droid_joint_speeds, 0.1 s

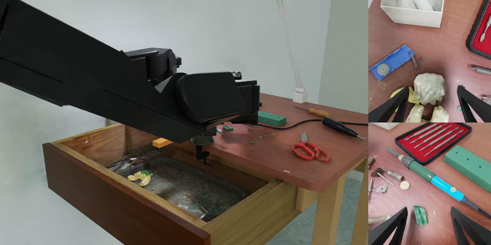R joints -60 8 33 -27 -27 38 30, 704 -88 29, 55 55 -63, 71 -71 0, 64. L joints 57 7 -17 39 5 38 -69, 679 147 47, 44 20 -88, 39 -92 -2, 71. Camera -75 -667 352, 67 67 -33, 71 -71 0

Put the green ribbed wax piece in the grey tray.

[-0.04, -0.05, 0.06, 0.21, 0.06, 0.03, -0.16, 0.37, 0.01, 0.00, -0.02, -0.02, -0.01, 0.00, 0.00, 0.27]
